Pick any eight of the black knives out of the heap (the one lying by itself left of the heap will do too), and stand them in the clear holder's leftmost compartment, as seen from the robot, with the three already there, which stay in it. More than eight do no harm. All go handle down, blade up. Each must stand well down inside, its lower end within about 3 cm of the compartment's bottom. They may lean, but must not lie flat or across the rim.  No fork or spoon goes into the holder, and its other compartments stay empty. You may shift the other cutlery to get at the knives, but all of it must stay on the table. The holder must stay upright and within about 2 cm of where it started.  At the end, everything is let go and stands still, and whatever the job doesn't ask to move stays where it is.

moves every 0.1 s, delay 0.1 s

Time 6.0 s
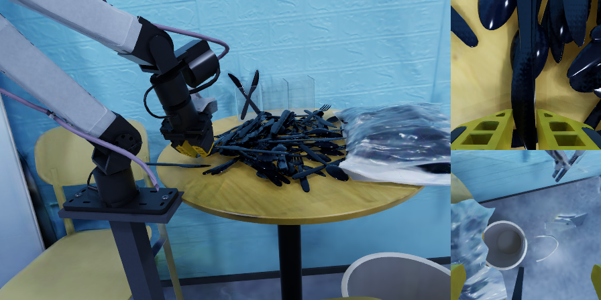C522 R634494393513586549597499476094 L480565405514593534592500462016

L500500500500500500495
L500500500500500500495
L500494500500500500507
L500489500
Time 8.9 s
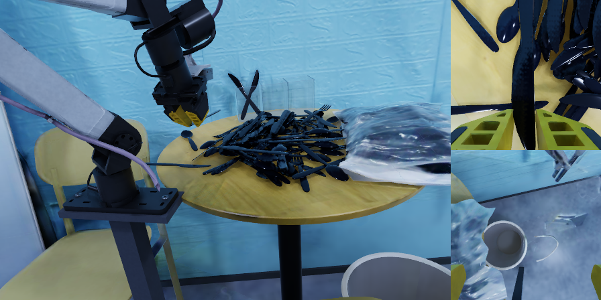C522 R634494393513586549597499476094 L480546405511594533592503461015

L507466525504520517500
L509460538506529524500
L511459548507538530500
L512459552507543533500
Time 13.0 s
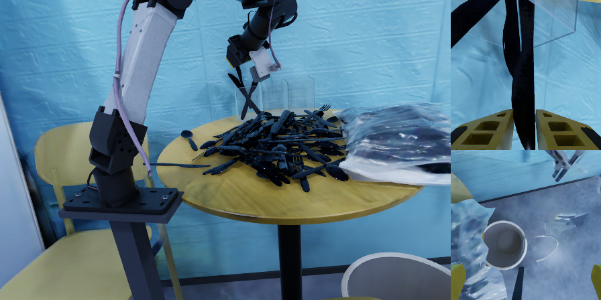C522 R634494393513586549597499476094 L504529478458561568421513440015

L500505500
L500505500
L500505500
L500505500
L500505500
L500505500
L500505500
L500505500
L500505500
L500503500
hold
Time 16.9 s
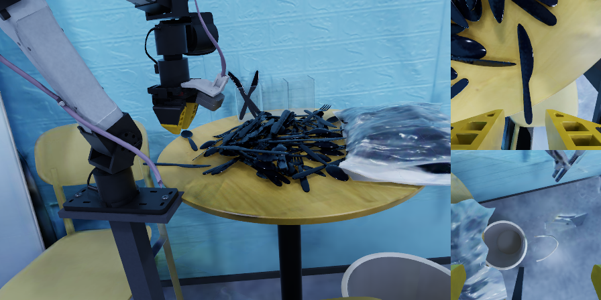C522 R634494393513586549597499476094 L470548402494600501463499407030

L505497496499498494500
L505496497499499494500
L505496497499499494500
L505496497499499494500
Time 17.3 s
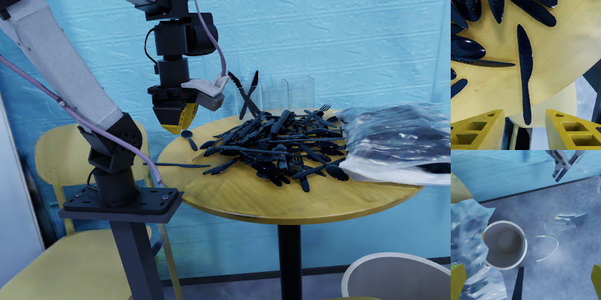C522 R634494393513586549597499476094 L470549402494600500464498407030

L505496497499499494500
L505496497499499494500
L505496497499499494500
L505496497499499494500
L504496497499499494500
L504497497499499495500
L503498498499500497500
L502499498
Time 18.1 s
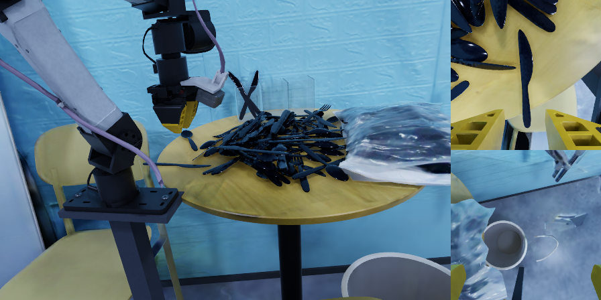C522 R634494393513586549597499476094 L471548402498600500465499406030

hold
hold
L500511500
L499522502
L495534500500500499500
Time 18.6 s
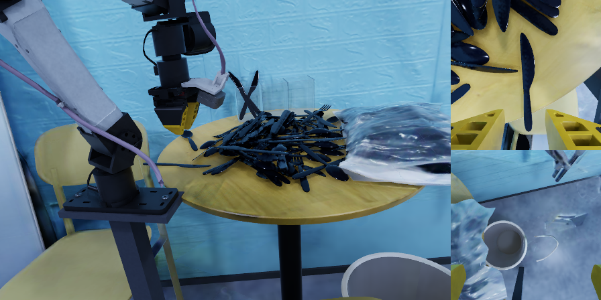C522 R634494393513586549597499476094 L471551402500600501465501406030

L493540498
L493537496
L495531496497501502500
L497522497497501502500
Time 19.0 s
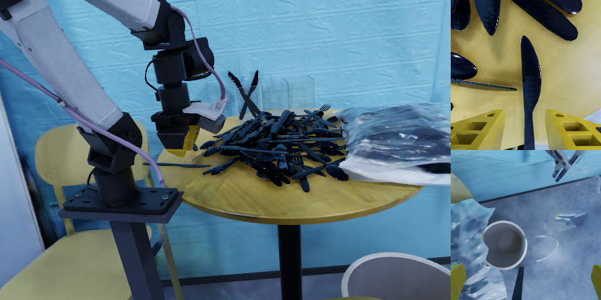C522 R634494393513586549597499476094 L470563403501600502466502406030

L498518497
L498513497
L498511497
L498507498
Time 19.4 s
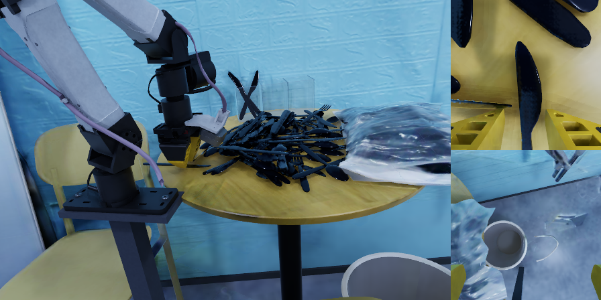C522 R634494393513586549597499476094 L470568402500600501466501406030

L499505498
L499504498
L499504498
L499504498
L499504498
L499504498
L499504498
L499504498
L499504498
L499504498
L499504498
L499504498
L499504498
L499504498
L499504498
L499504498
L499504498
L499504498
L499504498499501500495
L499504498499501500495
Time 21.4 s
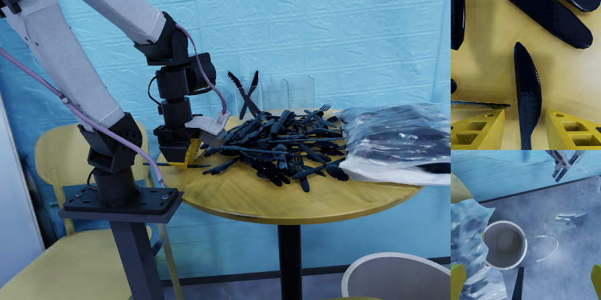C522 R634494393513586549597499476094 L470568402500600501466501406029

L499504498499501500494
L499504499499501500494
L499504499499501501494
L499504500500501501494
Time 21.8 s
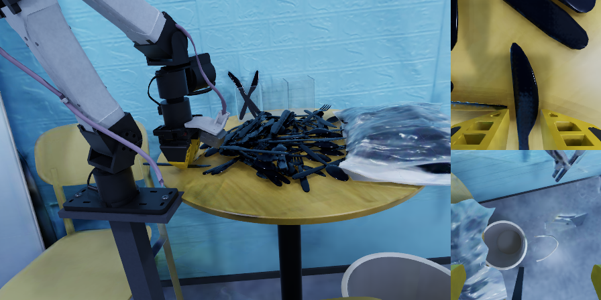C522 R634494393513586549597499476094 L470568401500600500466500406020

L499504501500501501494
L499504501500501501494
L499504502501501501494
L499504502501501501495
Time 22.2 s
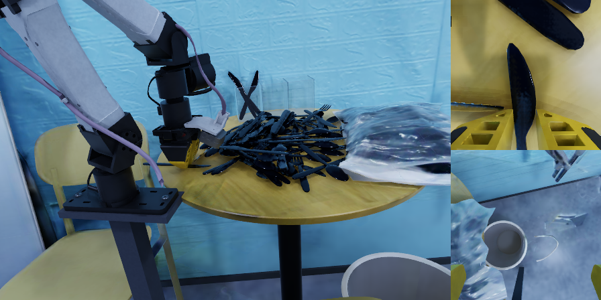C522 R634494393513586549597499476094 L470568401500600500466500406015

L499504502500501501495
L499504502500501501495
L499498502501501501507
L499493502
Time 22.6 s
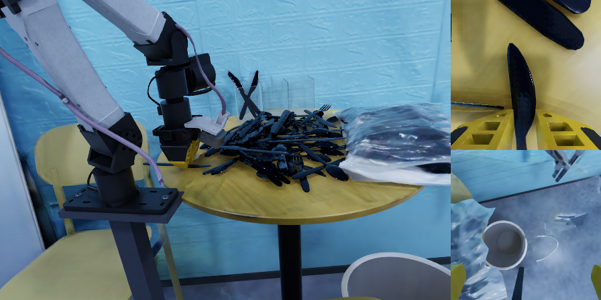C522 R634494393513586549597499476094 L470568401500600500466500406015

L499481502
L501468504
L506457510504501498500
L508453513505501497500
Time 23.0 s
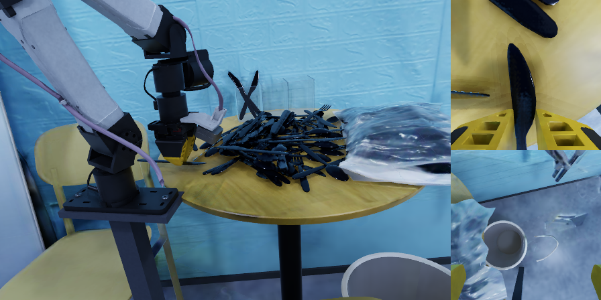C522 R634494393513586549597499476094 L468560400498600497466497406015

L506458511504501497500
L505463510504501498500
L505479509504501498500
L505493508504501498500
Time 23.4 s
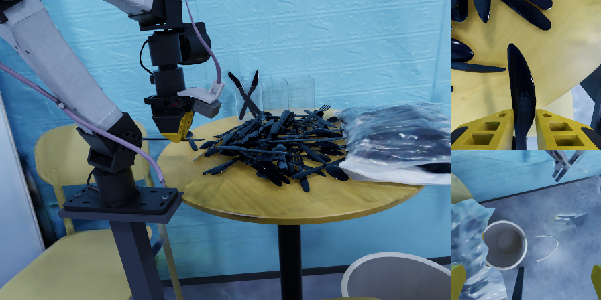C522 R634494393513586549597499476094 L469551401499600498466498406015

L503498506503501499500
L502498505
L501498503
L501498503
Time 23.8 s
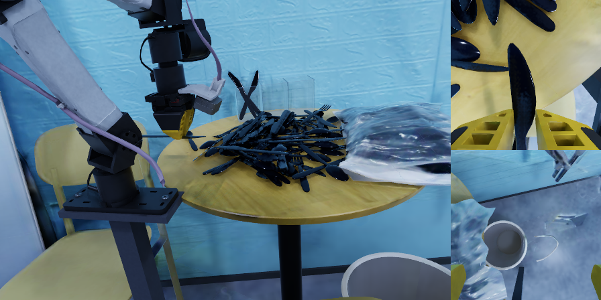C522 R634494393513586549597499476094 L469551402500600500466499406015

L501498503
L501498503
L501498503
L500498503
L500498503
L500498503
L501498502
L501498502
L501498502
L506491512504498499500
L511485521506495497500
L523480541513486492500
L531478554519478489500
L534476561521471485500
L533474562521467482500
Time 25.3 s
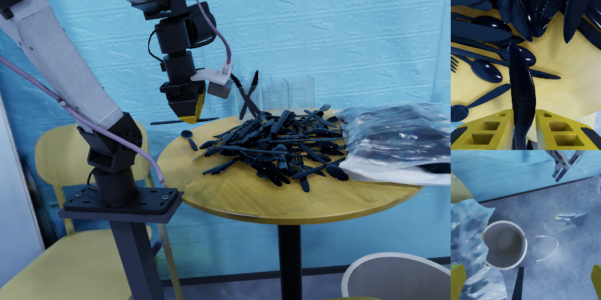C522 R634494393513586549597499476094 L482545419514596524486526404015

L533471561520466479500
L532469560519465477500
L532465558518466474500
L532463556516466471500
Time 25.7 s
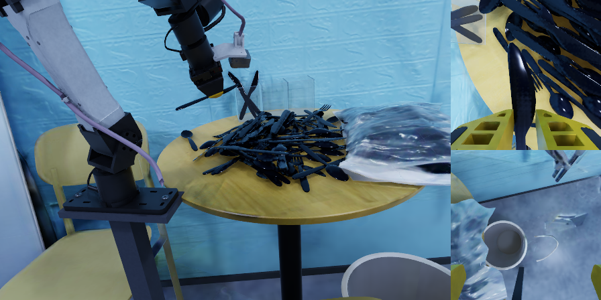C522 R634494393513586549597499476094 L494537437526583549521545413015

L532460554515468468500
L532459553514469466500
L529460553512470464500
L527461554511471462500
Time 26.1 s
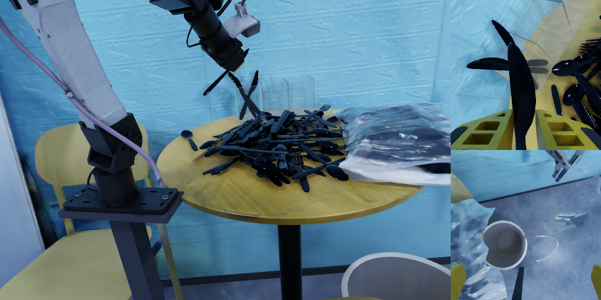C522 R634494393513586549597499476094 L508523458535556575566543438015

L523468553510472463500
L519474552508474463500
L513485545506478468500
L508491541505480471500
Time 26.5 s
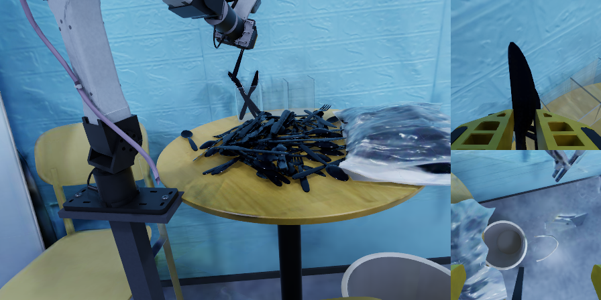C522 R634494393513586549597499476094 L516515473533535588588523458015

L502500535503483477500
L499506531503485481500
L496518519501490487500
L494528508500493493500
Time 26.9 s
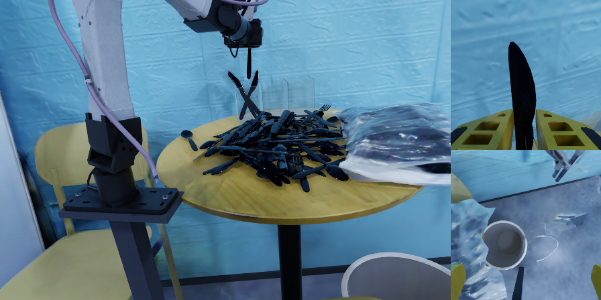C522 R634494393513586549597499476094 L519516482528524593595504470015

L492538499499495497500
L491552494496496501500
L493557493495497502500
L494553493495498502500
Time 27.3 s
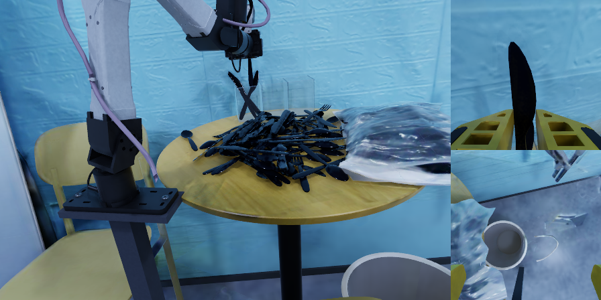C522 R634494393513586549597499476094 L518525482526520594596501473015

L495545493496498502500
L496540493496498502500
L497529494497498502500
L499521495497499502500
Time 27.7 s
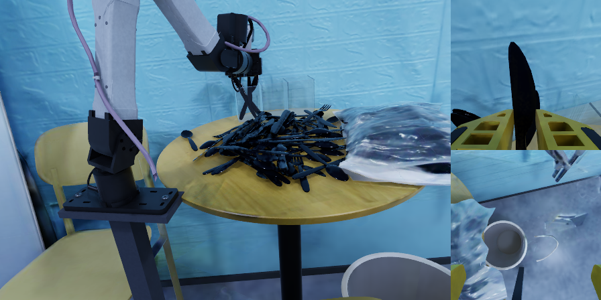C522 R634494393513586549597499476094 L516535480525522594597501474015

L499514496
L499513497
L499513497
L499513497
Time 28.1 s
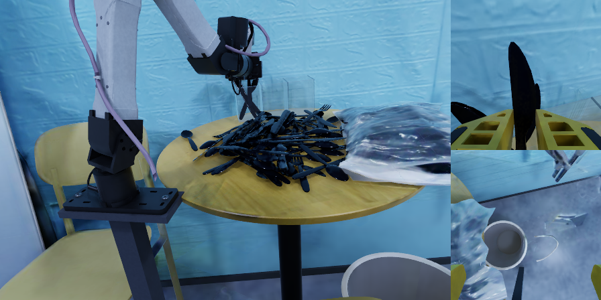C522 R634494393513586549597499476094 L516535480525522594597501474015

L499513497
L499513497
L500512497
L500508498
L500503499
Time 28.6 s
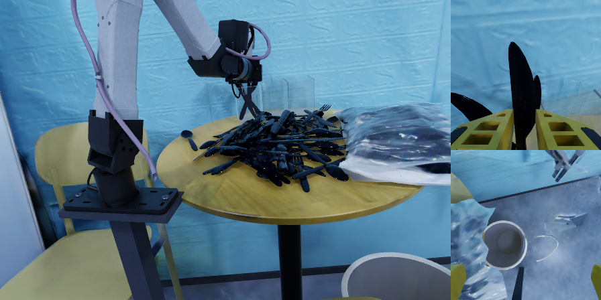C522 R634494393513586549597499476094 L516538479524524594597502474015

hold
hold
L500501500500500500514
L500501500500500500512
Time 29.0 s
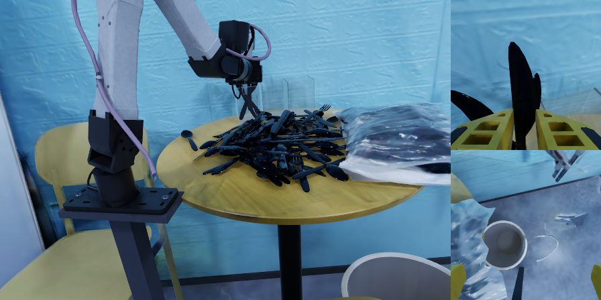C522 R634494393513586549597499476094 L516538479524524594597502475024

L500501500500500500506
hold
hold
hold
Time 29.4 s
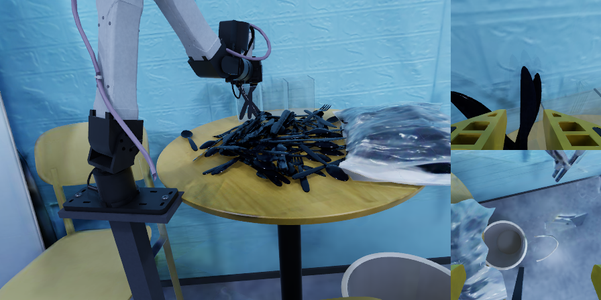C522 R634494393513586549597499476094 L516538479524524594597502475027

L499497490497500501500
L497491480495501502500
L497493465487504505500
L498485458484505505500
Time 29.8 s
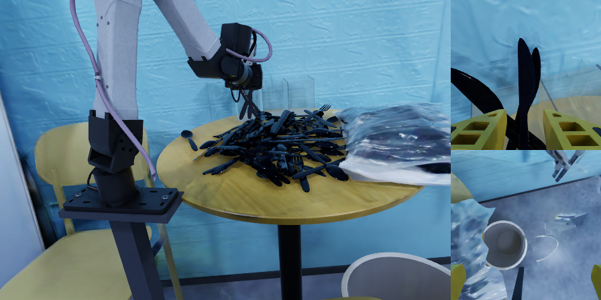C522 R634494393513586549597499476094 L514544471523541588596508472027

L500484454480507504500
L502490451477508503500
L504486450476508501500
L508475451476508498500
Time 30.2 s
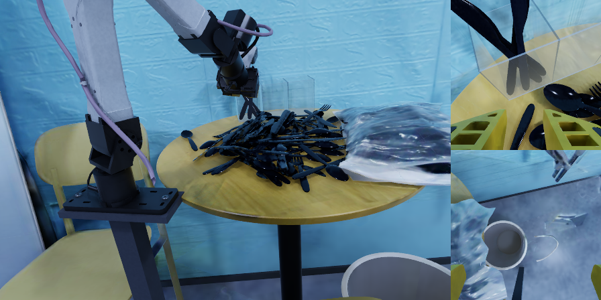C522 R634494393513586549597499476094 L508550453517569570592514463027

L509466454479506496500
L509464456480505495500
L508468462483503494500
L508472467486502494500
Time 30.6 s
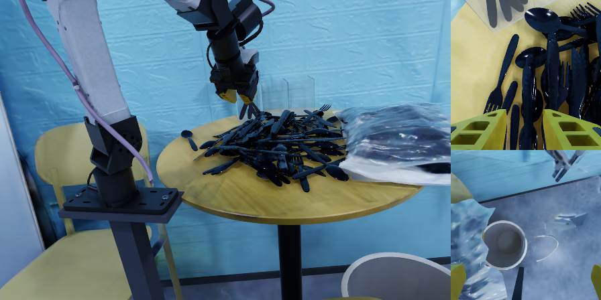C522 R634494393513586549597499476094 L505546434513589544589510455027

L508477477491501494500
L509481485494501494500
L509481494498501493500
L509480499500500493500
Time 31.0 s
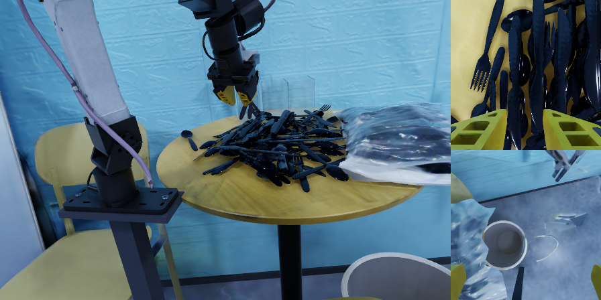C522 R634494393513586549597499476094 L505546428512593536589506454027

L509479501501500493500
L508479501502500494500
L508479502502501494500
L507480502502501494500
